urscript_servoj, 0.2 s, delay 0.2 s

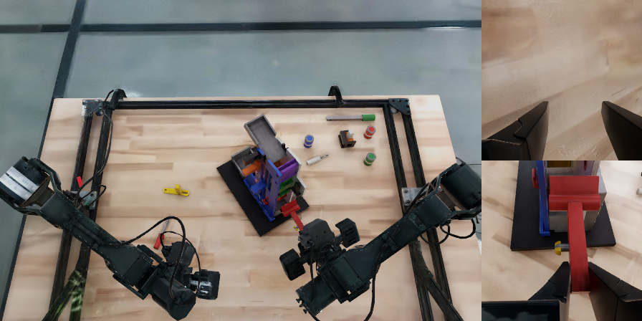R joints 34 108 70 -60 46 97, -65 -134 108, 66 33 -68, 47 -88 3, 12. L joints -36 102 54 -16 -23 -111, -170 107 60, 8 -56 -82, -19 -82 54, 38. Camera -310 11 1041, 43 1 -90, 0 -100 -1
servoj([0.5897, 1.8816, 1.2203, -1.0409, 0.8028, 1.6992]) # right
rq_move(218) # right
servoj([-0.6270, 1.7763, 0.9374, -0.2757, -0.3954, -1.9334]) # left
rq_move(133) # left

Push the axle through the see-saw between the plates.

rq_move(255) # right
servoj([-0.6888, 1.8143, 0.9898, -0.4486, -0.4391, -2.0299]) # left
rq_move(135) # left
